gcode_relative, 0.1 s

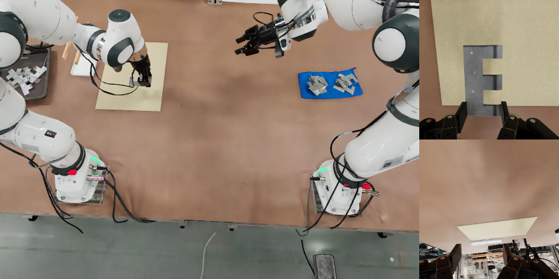R 505 -100 188, 2 81 -58, -99 8 9, 63. L 375 282 98, 1 -6 -100, 100 2 1, 51. Camera -285 1 1067, 37 0 -93, 4 -100 2

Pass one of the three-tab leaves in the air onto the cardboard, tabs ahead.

T1 G91 G1 X-1.1 Y-11.8 Z-2.1 A-1.7 B-0.8 C0.7 S62.7
T2 G91 G1 X-1.2 Y-0.3 Z-11.8 A0.0 B0.0 C0.0 S31.7
